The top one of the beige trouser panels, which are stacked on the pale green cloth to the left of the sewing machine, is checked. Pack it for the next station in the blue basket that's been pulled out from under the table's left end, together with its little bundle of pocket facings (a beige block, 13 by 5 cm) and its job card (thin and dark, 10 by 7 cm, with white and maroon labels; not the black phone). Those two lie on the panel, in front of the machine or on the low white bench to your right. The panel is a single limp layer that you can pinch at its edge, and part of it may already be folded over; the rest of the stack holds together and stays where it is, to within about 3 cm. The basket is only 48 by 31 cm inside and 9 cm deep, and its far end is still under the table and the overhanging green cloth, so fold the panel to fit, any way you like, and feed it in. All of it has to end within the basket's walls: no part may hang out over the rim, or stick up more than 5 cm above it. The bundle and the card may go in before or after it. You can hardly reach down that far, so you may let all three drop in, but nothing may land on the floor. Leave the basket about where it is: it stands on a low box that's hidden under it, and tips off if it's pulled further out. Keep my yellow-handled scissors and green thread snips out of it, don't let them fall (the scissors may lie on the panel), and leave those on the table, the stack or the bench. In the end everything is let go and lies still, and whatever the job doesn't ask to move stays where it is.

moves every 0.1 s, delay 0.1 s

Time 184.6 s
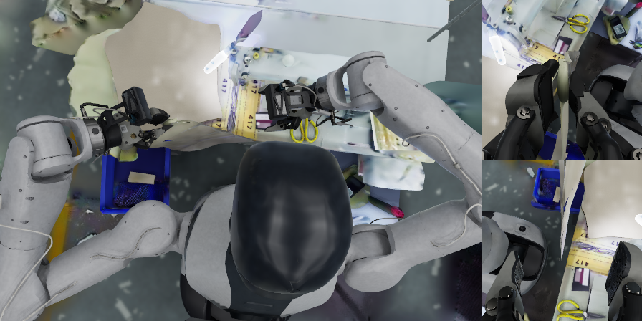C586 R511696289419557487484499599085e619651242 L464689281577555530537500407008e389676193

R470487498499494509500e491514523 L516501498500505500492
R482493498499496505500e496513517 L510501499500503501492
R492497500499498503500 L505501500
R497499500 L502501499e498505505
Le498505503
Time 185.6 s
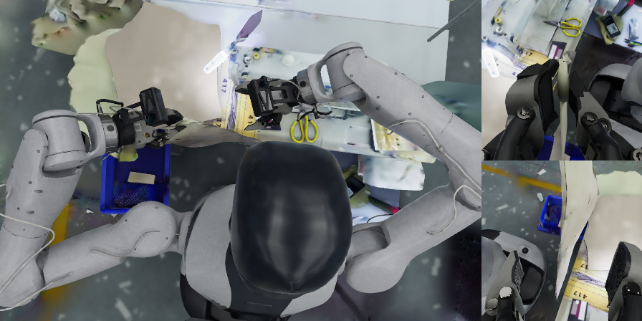C586 R500691288414547480477499597085e615656251 L470690281579556526531500405008e385679201

hold
hold
hold
hold
hold
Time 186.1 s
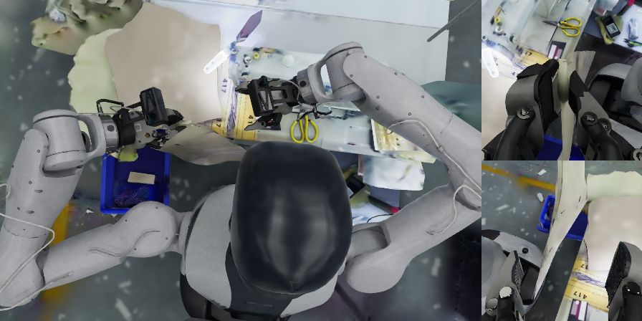C586 R500690288414547480476499597085e615656251 L470690280579556526531500405008e385679201

hold
hold
hold
hold
hold
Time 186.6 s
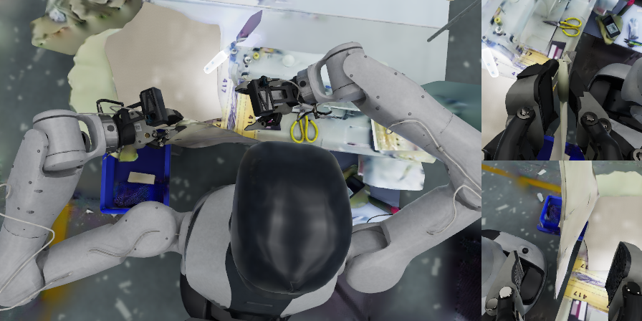C586 R500690288414547480476499597085e615656251 L470690280579556526531500405008e385679201

hold
hold
hold
hold
hold
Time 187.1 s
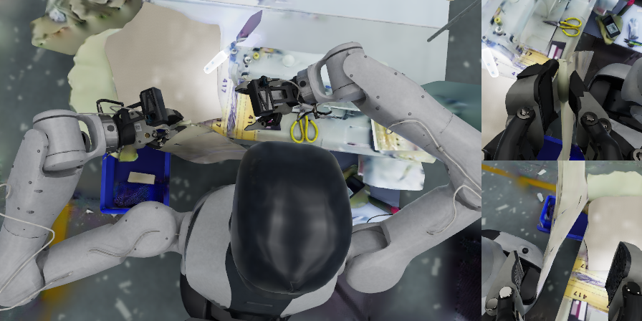C586 R500690288414547480476499597085e615656251 L470690280579556526531500405008e385679201

hold
hold
hold
hold
hold
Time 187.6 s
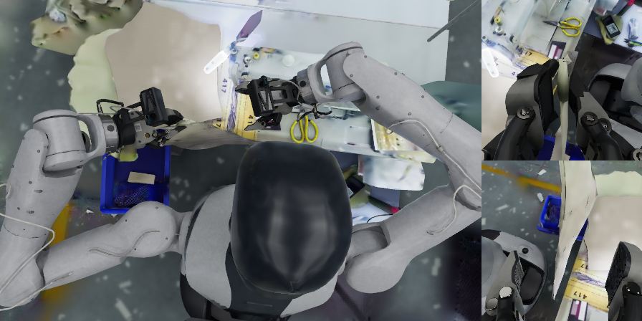C586 R500690288414547480476499597085e615656251 L470690280579556526531500405008e385679201

hold
hold
hold
hold
hold
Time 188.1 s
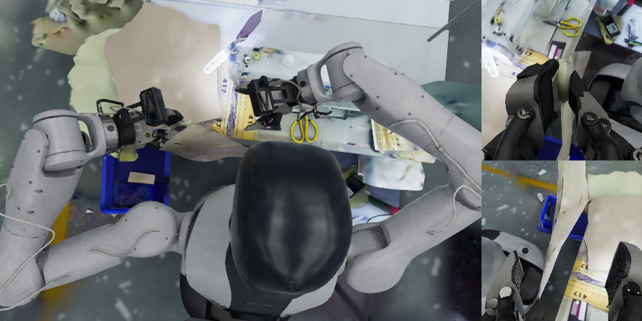C586 R500690288414547480476499597085e615656251 L470690280579556526531500405008e385679201

hold
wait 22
R494503499
R488506498
R475514494500500499493
R465519491500500499493
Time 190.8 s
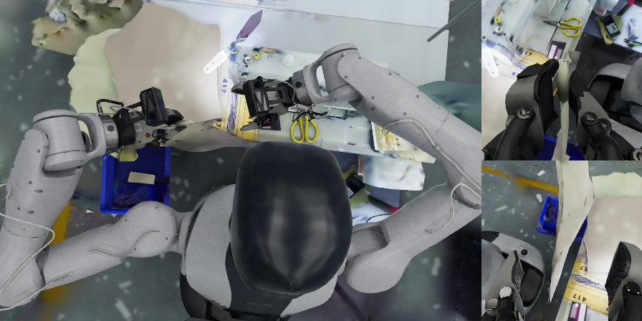C586 R496692288414547481477498597084e612656253 L470690280579556526531500405008e385679201

R459523487500499499490
R458524487499499500493
R463522488499498499492
R469519490499498499495
R479511494e479493505
